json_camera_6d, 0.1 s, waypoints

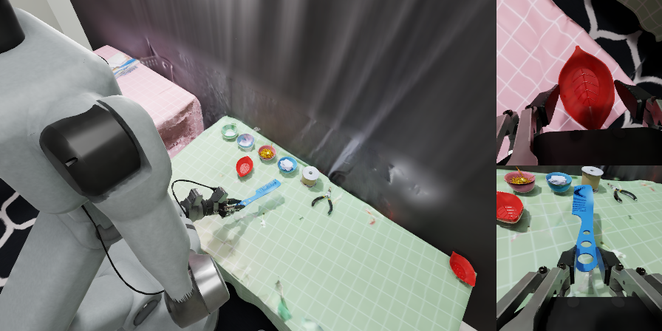R -27 145 1083, 73 2 68, 56 56 -62, 28. L -623 -192 1338, 20 58 79, 13 79 -60, 71. Camera 1009, 0 -62 -78
{"right": {"position": [-0.027, 0.145, 1.083], "rotation": [0.390, -0.831, -0.397, 0.555, 0.556, -0.619], "gripper": 0.028}, "left": {"position": [-0.623, -0.192, 1.338], "rotation": [0.971, -0.223, -0.085, 0.128, 0.786, -0.605], "gripper": 0.071}}

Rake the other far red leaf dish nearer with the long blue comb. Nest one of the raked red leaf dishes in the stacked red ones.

{"right": {"position": [0.009, 0.135, 1.050], "rotation": [0.243, -0.916, -0.318, 0.626, 0.398, -0.671], "gripper": 0.000}, "left": {"position": [-0.586, -0.166, 1.309], "rotation": [0.921, -0.387, 0.036, 0.335, 0.743, -0.579], "gripper": 0.048}}
